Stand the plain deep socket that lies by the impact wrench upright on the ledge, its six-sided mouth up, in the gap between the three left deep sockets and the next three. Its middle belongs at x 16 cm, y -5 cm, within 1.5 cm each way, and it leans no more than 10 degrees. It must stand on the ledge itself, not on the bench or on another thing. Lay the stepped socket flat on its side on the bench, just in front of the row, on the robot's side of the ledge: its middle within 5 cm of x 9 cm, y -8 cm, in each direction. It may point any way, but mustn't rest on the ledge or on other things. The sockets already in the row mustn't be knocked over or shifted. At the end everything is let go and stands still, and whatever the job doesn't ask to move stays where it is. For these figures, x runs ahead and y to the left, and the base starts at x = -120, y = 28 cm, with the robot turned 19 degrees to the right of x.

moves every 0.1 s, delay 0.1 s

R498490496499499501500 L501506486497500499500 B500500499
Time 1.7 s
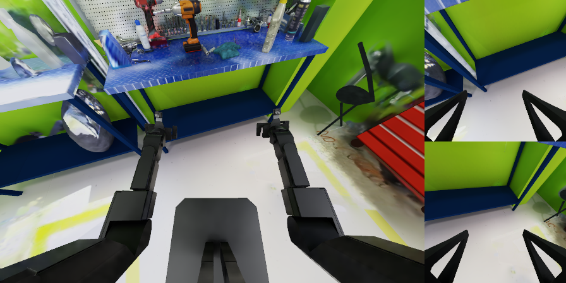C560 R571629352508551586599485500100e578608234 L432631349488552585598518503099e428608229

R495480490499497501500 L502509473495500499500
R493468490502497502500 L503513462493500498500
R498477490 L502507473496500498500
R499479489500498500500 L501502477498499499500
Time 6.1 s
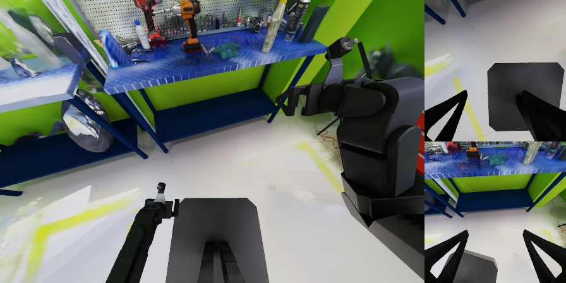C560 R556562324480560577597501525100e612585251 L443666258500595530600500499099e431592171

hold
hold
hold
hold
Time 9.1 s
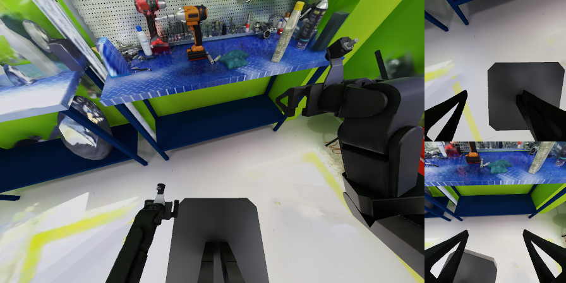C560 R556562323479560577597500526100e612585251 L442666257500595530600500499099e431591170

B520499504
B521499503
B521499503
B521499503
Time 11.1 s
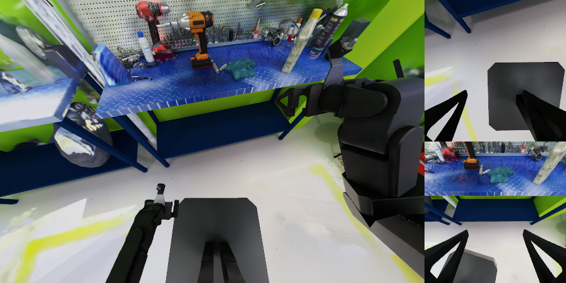C560 R556562323479560577597500526100e612585251 L442666257500595530600500499099e431591170

B520500503
B520500504
B520500504
B521500504
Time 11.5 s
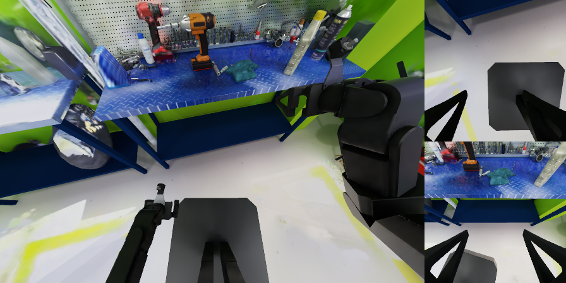C560 R556562323479560577597500526100e612585251 L442666257500595530600500499099e431591170

B521500503
B521500503
B521500503
B520500503
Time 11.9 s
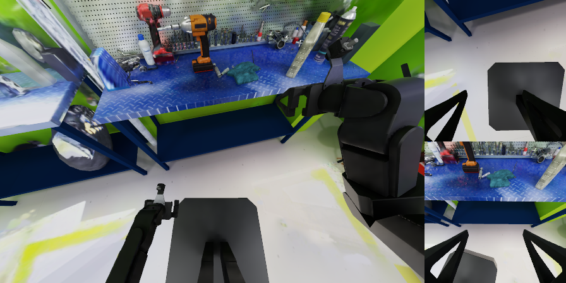C560 R556562323479560577597500526100e612585251 L442666257500595530600500499099e431591170

B520500504
B520500504
B520500504
B520500503
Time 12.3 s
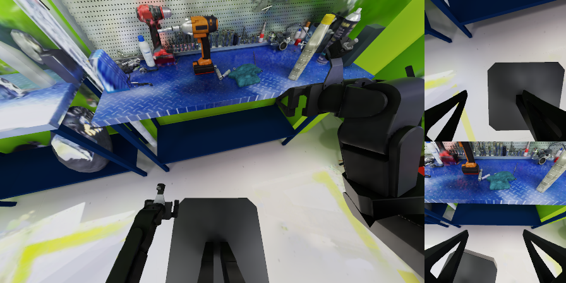C560 R556562323479560577597500526100e612585251 L442666257500595530600500499099e431591170

B520500503
B521500503
B521500504
B521500504
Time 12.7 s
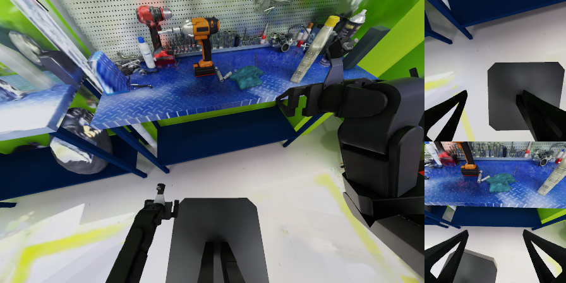C560 R556562323479560577597500526100e612585251 L442666257500595530600500499099e431591170

B520500504
B520500503
B520500503
B520500503
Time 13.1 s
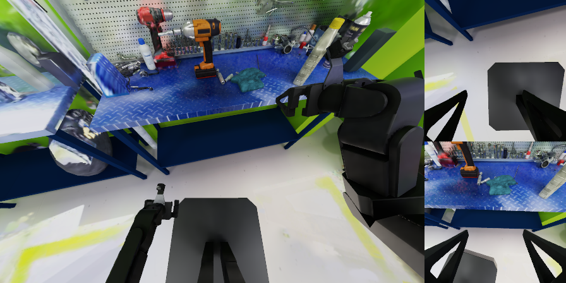C560 R556562323479560577597500526100e612585251 L442666257500595530600500499099e431591170

B520500503
B521500504
B521500504
B521500504
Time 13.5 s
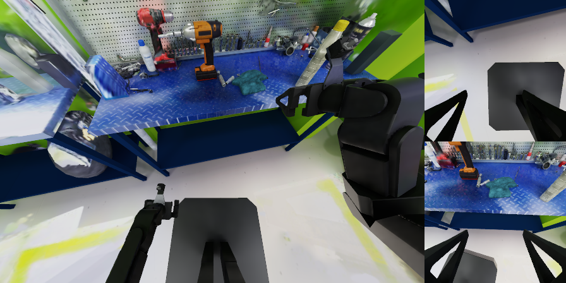C560 R556562323479560577597500526100e612585251 L442666257500595530600500499099e431591170

B520500503
B520500503
B520500503
B520500504
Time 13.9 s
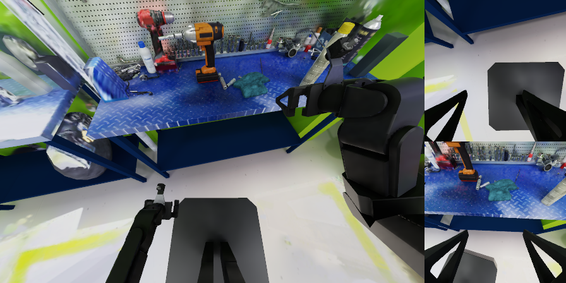C560 R556562323479560577597500526100e612585251 L442666257500595530600500499099e431591170

B520500504
B520500504
B521500504
B521500503
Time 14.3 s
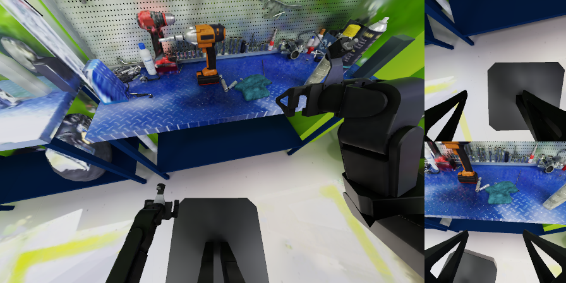C560 R556562323479560577597500526100e612585251 L442666257500595530600500499099e431591170

B521500503
B521500503
B520500503
B520500503
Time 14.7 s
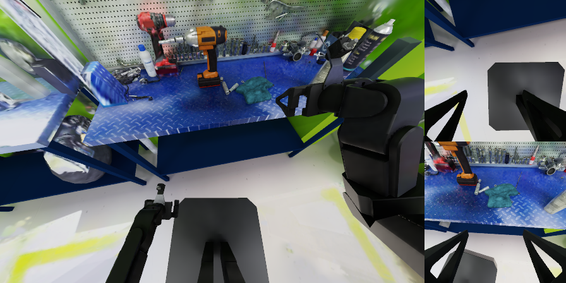C560 R556562323479560577597500526100e612585251 L442666257500595530600500499099e431591170

B520500504
B520500504
B520500503
B520500503
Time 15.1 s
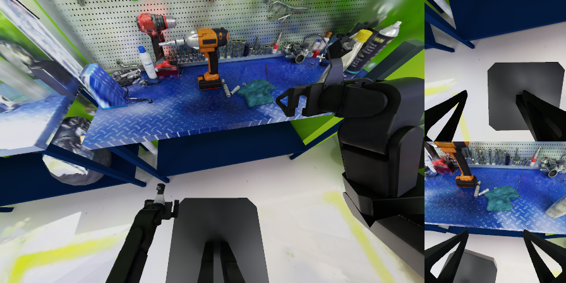C560 R556562323479560577597500526100e612585251 L442666257500595530600500499099e431591170

B521500503
B521500504
B521500504
B521500504
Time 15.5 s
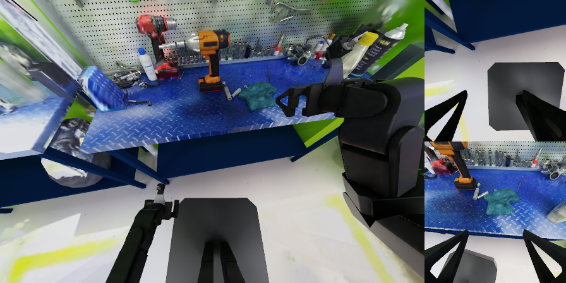C560 R556562323479560577597500526100e612585251 L442666257500595530600500499099e431591170

B520500504
B520500503
B520500503
B520500503
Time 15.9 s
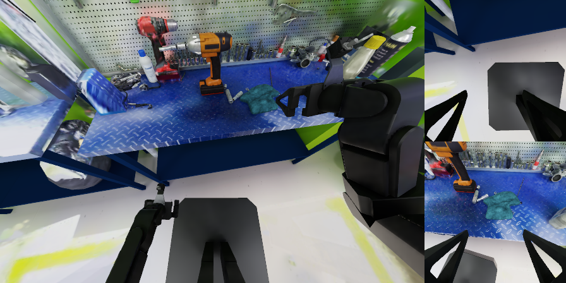C560 R556562323479560577597500526100e612585251 L442666257500595530600500499099e431591170

B520500503
B521500504
B521500504
B521500504
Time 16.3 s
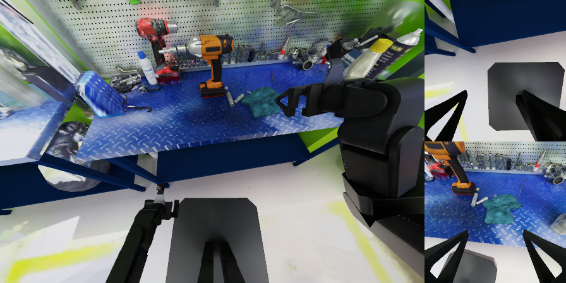C560 R556562323479560577597500526100e612585251 L442666257500595530600500499099e431591170

B520500503
B520500503
B520500503
B520500503
